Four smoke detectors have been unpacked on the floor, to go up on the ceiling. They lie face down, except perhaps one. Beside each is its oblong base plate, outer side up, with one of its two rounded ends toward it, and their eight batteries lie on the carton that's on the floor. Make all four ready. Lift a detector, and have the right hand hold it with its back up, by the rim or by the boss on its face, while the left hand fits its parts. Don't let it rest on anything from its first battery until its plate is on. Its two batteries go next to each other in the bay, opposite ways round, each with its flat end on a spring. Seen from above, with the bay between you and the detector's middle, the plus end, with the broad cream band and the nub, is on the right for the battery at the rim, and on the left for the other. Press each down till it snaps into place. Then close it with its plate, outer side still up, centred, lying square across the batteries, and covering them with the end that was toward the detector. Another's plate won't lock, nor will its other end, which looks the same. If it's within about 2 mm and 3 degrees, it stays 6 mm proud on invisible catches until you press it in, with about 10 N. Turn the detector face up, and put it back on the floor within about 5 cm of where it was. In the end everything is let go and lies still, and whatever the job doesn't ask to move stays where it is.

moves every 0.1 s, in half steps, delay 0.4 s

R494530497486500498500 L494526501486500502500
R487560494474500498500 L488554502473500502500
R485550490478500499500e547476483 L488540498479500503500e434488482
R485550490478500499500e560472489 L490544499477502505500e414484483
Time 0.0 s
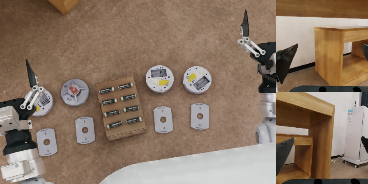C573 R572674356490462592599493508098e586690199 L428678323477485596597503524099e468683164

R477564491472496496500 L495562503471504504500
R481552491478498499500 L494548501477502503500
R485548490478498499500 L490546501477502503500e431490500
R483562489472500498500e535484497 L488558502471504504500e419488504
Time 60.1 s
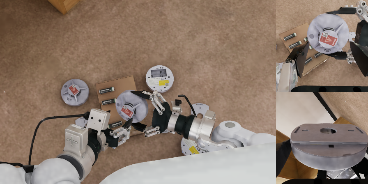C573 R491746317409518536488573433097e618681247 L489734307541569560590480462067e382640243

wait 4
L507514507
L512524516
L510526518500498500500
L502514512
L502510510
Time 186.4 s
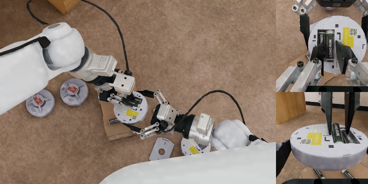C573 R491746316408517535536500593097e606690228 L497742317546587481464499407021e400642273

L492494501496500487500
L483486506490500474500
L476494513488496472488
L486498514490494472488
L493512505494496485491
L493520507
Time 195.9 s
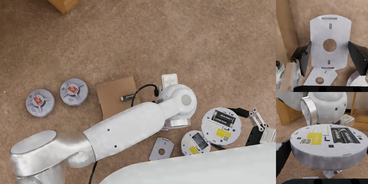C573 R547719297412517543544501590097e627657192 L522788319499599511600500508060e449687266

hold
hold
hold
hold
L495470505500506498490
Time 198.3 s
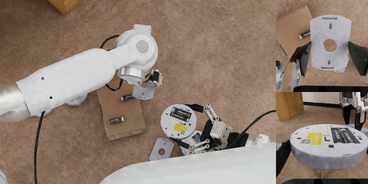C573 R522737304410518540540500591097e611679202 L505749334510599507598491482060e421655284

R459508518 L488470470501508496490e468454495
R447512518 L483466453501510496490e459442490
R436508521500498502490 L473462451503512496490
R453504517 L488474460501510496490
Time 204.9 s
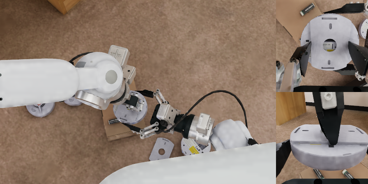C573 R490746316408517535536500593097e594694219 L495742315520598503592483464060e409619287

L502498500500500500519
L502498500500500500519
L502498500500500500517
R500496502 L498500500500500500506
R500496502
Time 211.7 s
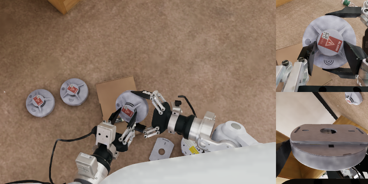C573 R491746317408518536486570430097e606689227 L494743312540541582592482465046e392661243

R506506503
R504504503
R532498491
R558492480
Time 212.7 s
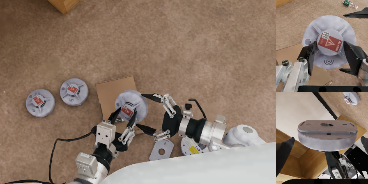C573 R498745314408518536486570430098e612686225 L494743312540541582592482465046e392661243

R496500497e513490520 L535486552492510515490
R524494487e534472519 L537490548492512513490
R552490477 L535510550487516520490
R547496481 L531494551494512515490e516502531
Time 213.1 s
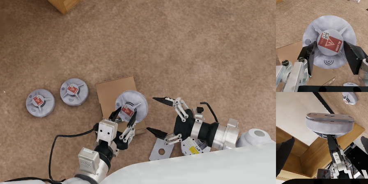C573 R506743311408518536486570430098e621679226 L495745315539548579592487463046e393661243

R546496478 L525508548492514515490e520506529
R556488478e545450511 L529532547485518518490
R549494483e540454518 L523516550492512513490
R520502489533492485500 L516526543490512513490
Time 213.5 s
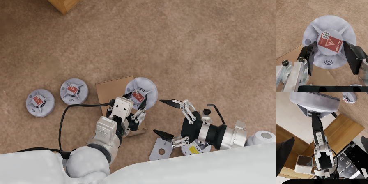C573 R512742308408518536486570430098e626674228 L502744325539559571589496455046e396659254

R501500496567486474500 L517552535485518518490
R500496502553492482500 L513538536490514515490
R502496502553492482500e507492519 L510544530488514514490
R500500500571488474500e509490524 L512560526485520516490
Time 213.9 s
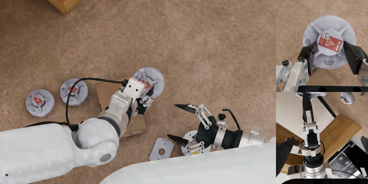C573 R520740305408518536486570430098e632667228 L506748333539567563585501447046e400659261

R500498498554488480500 L508546526490514511490e533508525
R500498500554488480500 L502550527488514512490e536508528
R502498500573486472500 L510562526484520514490
R500498500555490482500 L510544528488516510490
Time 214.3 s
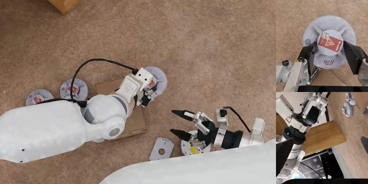C573 R520740305409518536508596474098e633667228 L510759339537579549575505434046e408658271

R500498498553488482500 L502550525488516510490
R500500498571486472500 L509564522484522512490
R500498500554490480500 L509550520486516510490
R497496495551488481500e497504495 L504550525489510508490
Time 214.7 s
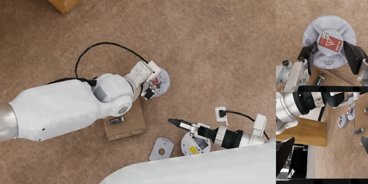C573 R520740305408518536526594520098e633666230 L513769344536586537565506424046e418658280

R497496495566484476500e497504495 L511564520487514508490
R498494500555488482500 L513556518489512506490
R498496498564488477500 L504542515493504503490
R498500498584484468500 L501536508
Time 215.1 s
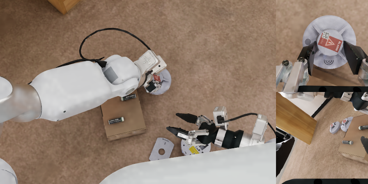C573 R521741305409518537537576554098e633666231 L516777347534590526554504416046e428657287

R497496493588480467500 L506532499
R499496494588480469500 L511526494
R497496493549490483500e488512474 L507518493496498499520
R497500495509498497500e491510480 L503510490496498497520
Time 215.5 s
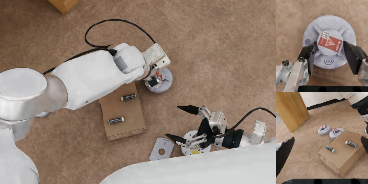C573 R521741305409518536540524588098e633667230 L518787353532593518546501411046e442659291

R497500493 L504506486496498497518
R499500494 L502508486496498499507
R497500491 L502508486
R497500491 L502508488
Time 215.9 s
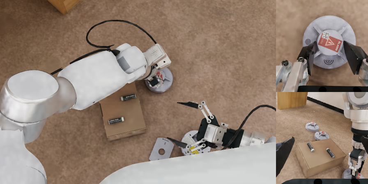C573 R521740305408517536531474591098e632668227 L518790354531593518546501411047e446661291

R497500493 L501506490
L501504494
hold
hold
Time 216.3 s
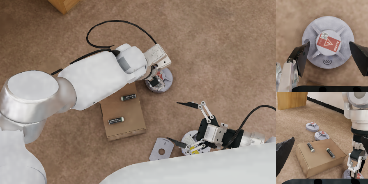C573 R521740305408517536531475591098e631668226 L519791354532593517546501411065e446661290

L500484500
L500472500
L502466502
L504474499
L504480499
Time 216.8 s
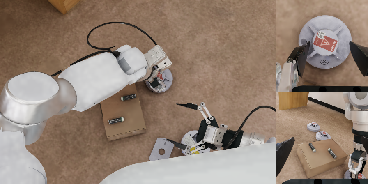C573 R520740304408517535531475592098e632668226 L519791352532593517546500411065e446662290

L502482500e484496498
Re494506489 L500482502e484496498
Re492508487 L502484500
L502484500
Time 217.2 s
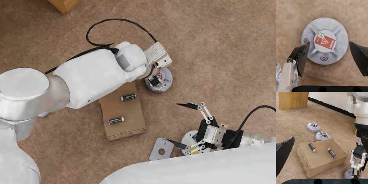C573 R520740304408517535531475592098e632668227 L519786352532593516547500411065e443659291

L502486502
L500492502
hold
hold
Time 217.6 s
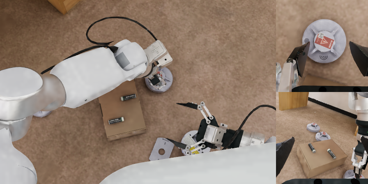C573 R520740305408517535531475592098e631669225 L519783352532593516546499411065e440658291

hold
hold
hold
hold
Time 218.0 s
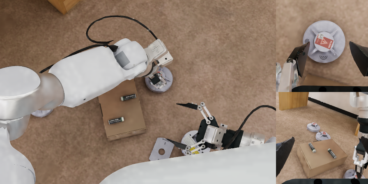C573 R520740305408517535531475592098e631669225 L519782352532593516546499411065e440657291

hold
R519486495 L507478481500500500533
R536472491500502500500 L512456461500500500533
R542470490 L523450455500502500524
R536472487 L531468442498502500507
R538472487500502500500e521462481 L533482430
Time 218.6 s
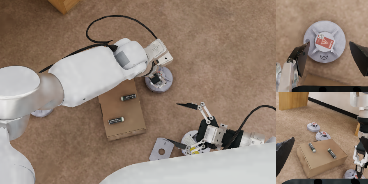C573 R521739304408517535531475592098e631668225 L519781352531593517547500412070e439657291

R540470488e521460479 L528490421e486492500
R526480492 L520494446e499480510
R526480492500502500500 L518494450
R532474491 L521494442
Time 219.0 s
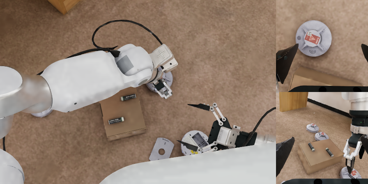C573 R528734302408517536532475591098e637661224 L522773343530594517547501412098e433654290

R538472487500502498500 L530496420498502502500
R525482494e511474483 L520498448e510488512
R524480489e507476481 L522494451e512480516
R533472493500504502500 L518492444
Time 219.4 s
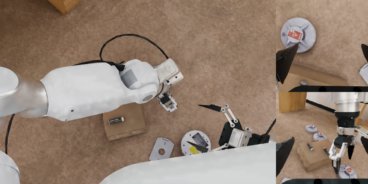C573 R534729301409516538533475591098e640654221 L525771332530594517547501412098e431653290

R540470490 L530494420
R524484491 L520498444
R524484491500502498500e505476482 L518498450e516490513
R534476491e497480455 L519496442500500502500e522490515
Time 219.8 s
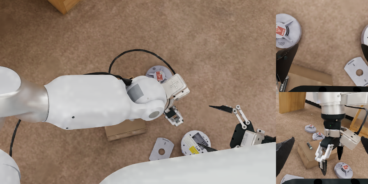C573 R540724299409517539534475590098e643647219 L528770322529594517548501412098e431652291

R540472490 L528494421
R527482496 L522496447
R529480498500504500500 L520514448496502499500
R537474493e477502436 L524526447e532520501
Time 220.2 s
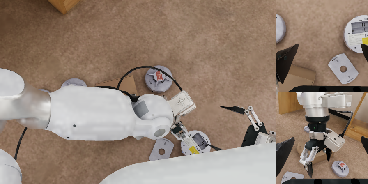C573 R545720298410517540535474590098e645641218 L532770312529594517548500412098e432653291

R543474494500504500500e472504431 L526532435e537526497
R530482502502506500500 L514520460
R522486501 L509526481500500502500
R520486499e482508469 L509532493
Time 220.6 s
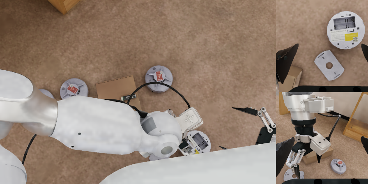C573 R552715295410517540535475590098e643639208 L536770300529594516547500412098e435656291

R522490499e475516462 L507536493
R521490505500506500500 L503532496
R517492507 L505524497
R512494500e478520474 L505520497
